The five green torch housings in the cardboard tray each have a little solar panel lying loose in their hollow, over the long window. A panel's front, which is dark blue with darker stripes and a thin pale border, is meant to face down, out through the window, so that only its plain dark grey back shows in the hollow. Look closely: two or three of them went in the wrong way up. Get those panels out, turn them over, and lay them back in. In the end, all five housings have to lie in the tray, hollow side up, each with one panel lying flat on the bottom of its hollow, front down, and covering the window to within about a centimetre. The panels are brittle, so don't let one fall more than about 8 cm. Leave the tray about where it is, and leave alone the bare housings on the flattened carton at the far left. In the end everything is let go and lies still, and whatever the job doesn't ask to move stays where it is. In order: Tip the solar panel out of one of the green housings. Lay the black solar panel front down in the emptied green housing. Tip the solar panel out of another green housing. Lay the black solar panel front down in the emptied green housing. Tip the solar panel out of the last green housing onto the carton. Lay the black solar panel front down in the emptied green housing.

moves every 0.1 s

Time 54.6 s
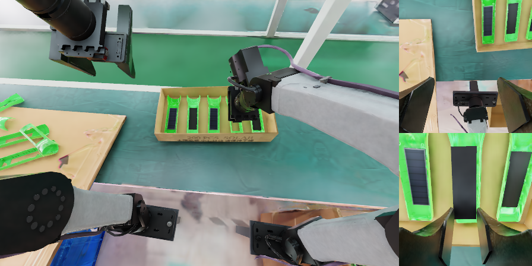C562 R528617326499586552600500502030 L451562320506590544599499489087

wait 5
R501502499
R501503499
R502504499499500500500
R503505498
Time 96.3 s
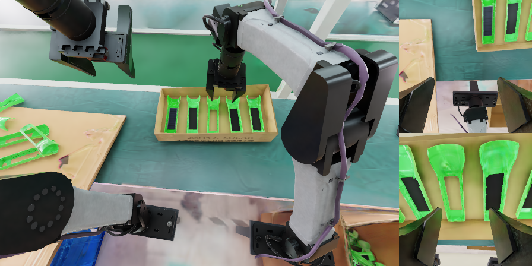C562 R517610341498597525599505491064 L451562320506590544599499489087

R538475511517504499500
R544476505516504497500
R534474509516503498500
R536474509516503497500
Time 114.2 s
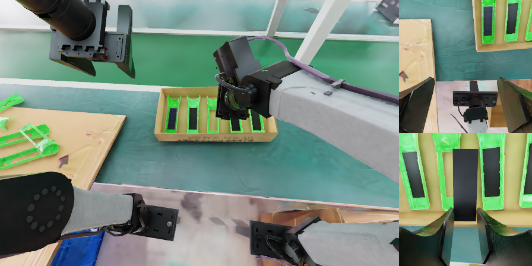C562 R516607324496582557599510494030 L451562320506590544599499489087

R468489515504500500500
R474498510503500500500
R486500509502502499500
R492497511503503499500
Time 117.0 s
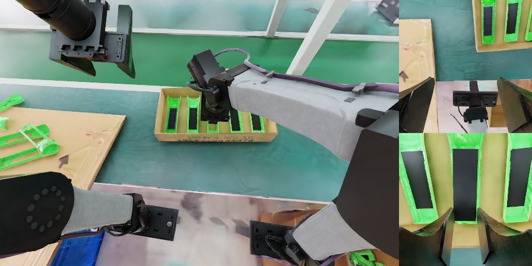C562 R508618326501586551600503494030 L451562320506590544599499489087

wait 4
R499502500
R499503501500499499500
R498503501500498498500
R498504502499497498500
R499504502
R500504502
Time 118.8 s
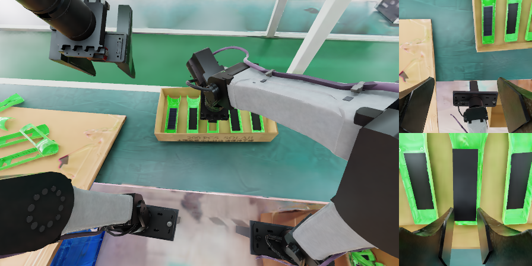C562 R508618327500586551600501497030 L451562320506590544599499489087

R500503499
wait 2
R501503499
R501506499499501499500
R501508499
R501510498498501499500
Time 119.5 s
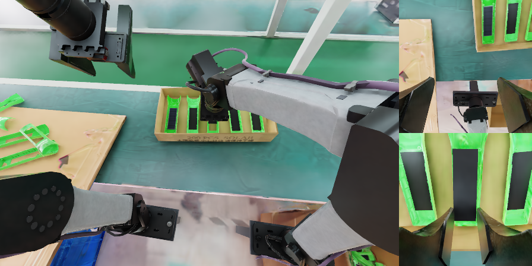C562 R508619327501587550600501497030 L451562320506590544599499489087

R501510498498501499500
R501509498498501499500
R501510498498501499500
R501510498498501499500
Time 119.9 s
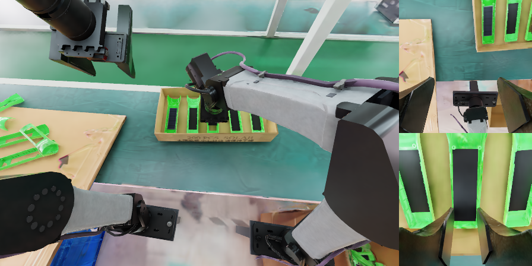C562 R508622326502588548600499497030 L451562320506590544599499489087

R501510498498501499500
R501509498498501499500
R501507499
R501505499
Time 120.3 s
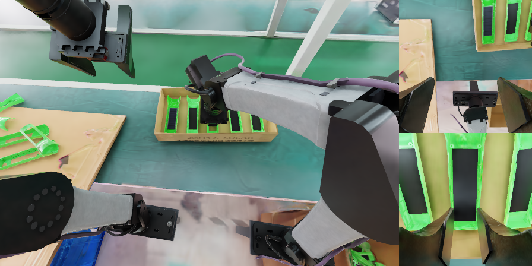C562 R508623326503588547600498497030 L451562320506590544599499489087

R501505499
R501505499
R501505498
R500505498
R500505498
R501504499
R501503499
hold
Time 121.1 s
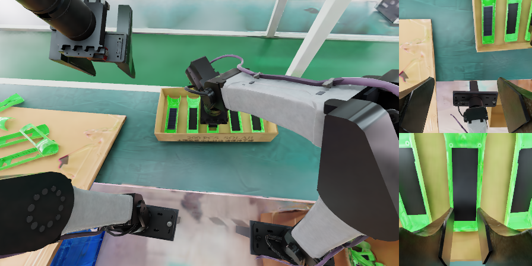C562 R508624326503589546600498497030 L451562320506590544599499489087

hold
hold
R501501499500500500514
R501501499500500500512
R501501499500500500508
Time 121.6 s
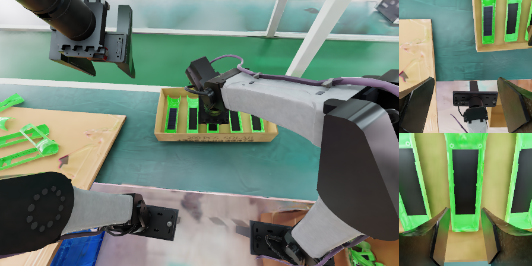C562 R508624326503589546600498497042 L451562320506590544599499489087

hold
hold
R501501498
R500491499502500501500
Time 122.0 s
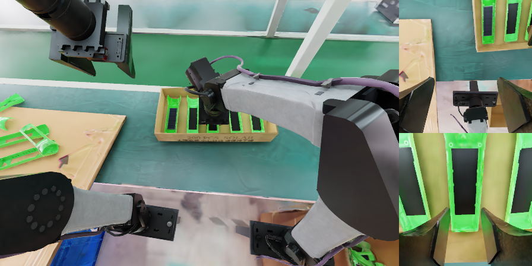C562 R508625326504589546600498497042 L451562320506590544599499489087

R499481501504500503500
R499465502508500505518
R498449503512500508518
R493441505513500510511
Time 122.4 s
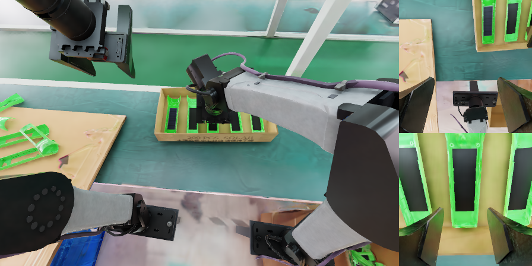C562 R508620326501587550600501497059 L451562320506590544599499489087

R489440508513501511500
R478454514507501511500
R466463520503500511500
R469472516501499509500
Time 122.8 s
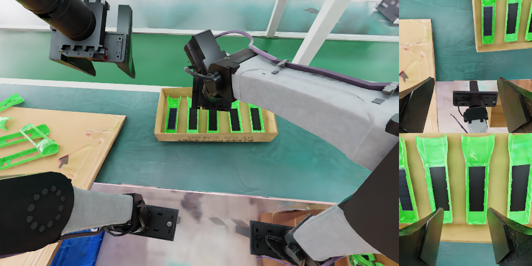C562 R503607332495581558599510495059 L451562320506590544599499489087

R466490512496498508500
R466503509491498506500
R462502513491498507500
R459499515492498507500
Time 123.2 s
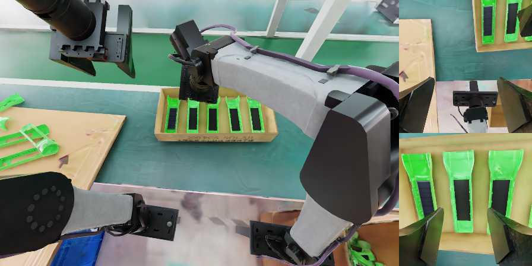C562 R493608339491583555599514495059 L451562320506590544599499489087

R459498513492498507500
R466496509493498507500
R468500507492497506500
R472502505492497505500
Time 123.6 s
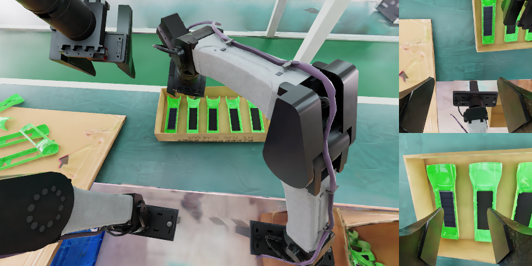C562 R483609345486585551598519494059 L451562320506590544599499489087

R472502506493497505500
R476505501493497504500
R481506498493497503500
R483506497494498502500
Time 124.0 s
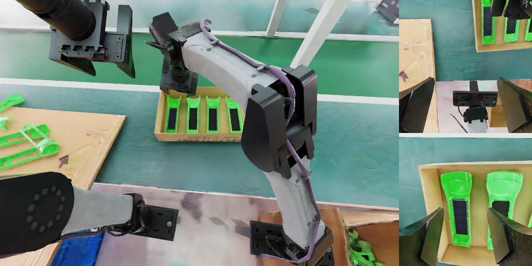C562 R477612349484586548598521494059 L451562320506590544599499489087

R486504497495498502500
R489502495496498502500
R491502494496498502500
R492503494496498502500
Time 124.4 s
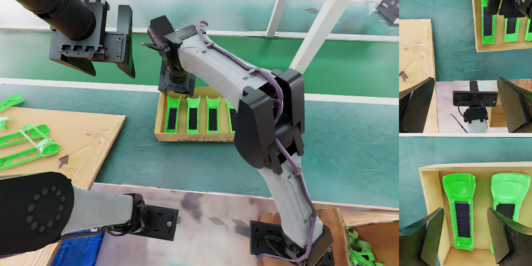C562 R476614349485587547598520494059 L451562320506590544599499489087

R491504495496497502500
R491506495496497501500
R491504495497497501500
R492501494497497502500
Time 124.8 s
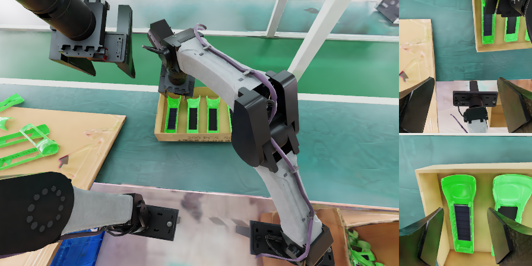C562 R475616350485588545598520494059 L451562320506590544599499489087

R493498494498497502500
R493497495498498502500
R493497495498498502500
R494497495498498502500
R494497495498498502500
R496498496
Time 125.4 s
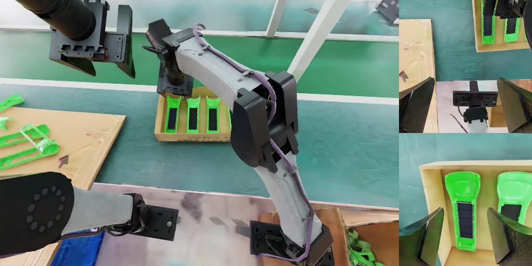C562 R473616349483588544598521495059 L451562320506590544599499489087

R498499498
hold
hold
hold
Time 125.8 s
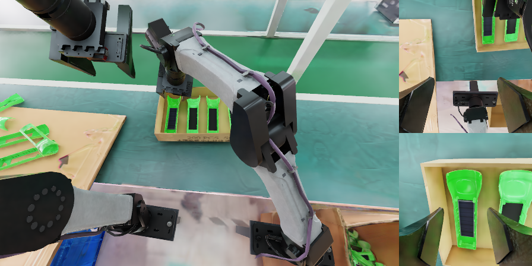C562 R473616348483589543598521495059 L451562320506590544599499489087

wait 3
R498507499499499499500
R495513496498499498500
R494519493497498498500
R493521491497498497500
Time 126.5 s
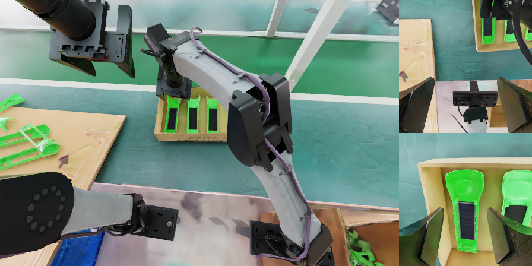C562 R472619348483589542598520496059 L451562320506590544599499489087

R495515492497498498500
R498516495497499498500
R501515497497500498500
R502514498498500498500
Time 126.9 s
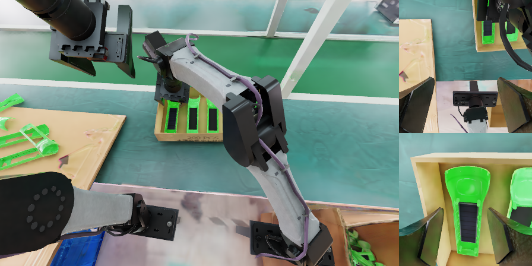C562 R471623346484591539598519497059 L451562320506590544599499489087

R502510498
R502509498499500499500
R502511498498500498500
R502514497498500498500
R502514498
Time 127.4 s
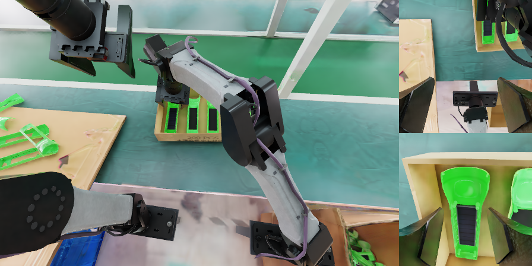C562 R471626345485591538598517497059 L451562320506590544599499489087

R502509498
R502507498
R502506498
R502506498
R502506498
R501505499
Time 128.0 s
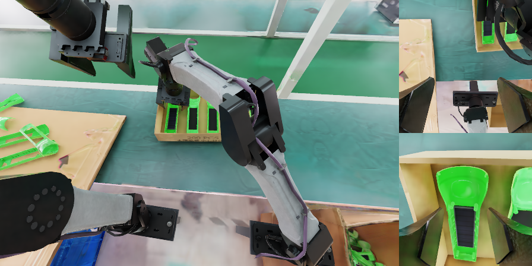C562 R471627345486592536599516496059 L451562320506590544599499489087

R500503500
hold
hold
hold
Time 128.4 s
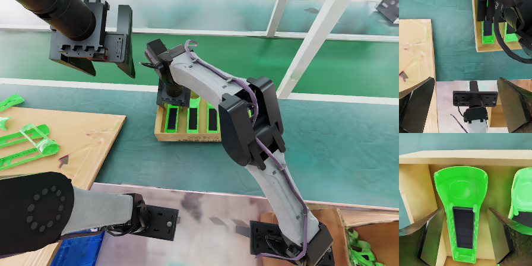C562 R471628345486592536599516496059 L451562320506590544599499489087

hold
hold
hold
R501499500500500500460
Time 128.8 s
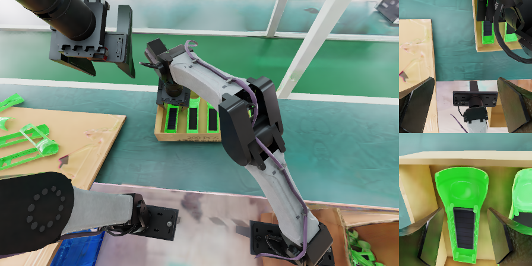C562 R471628345486592537599516496059 L451562320506590544599499489087

R501499500500500500460
R500499500500500500460
R501499500500500499460
R501499500500500499460
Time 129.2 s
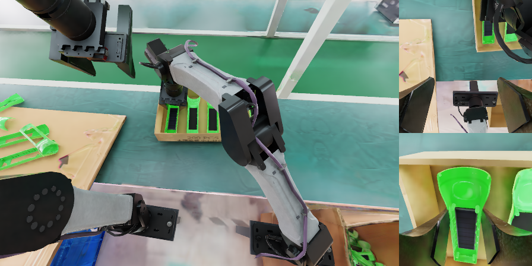C562 R471628345486592537599517497041 L451562320506590544599499489087

R501499500500500499460
R502490501501500501490
R502481503503500502490
R503471503505501503490
R504461504506501504490
R505444506509501506490
R506427509512501509490
R511416506513498510490
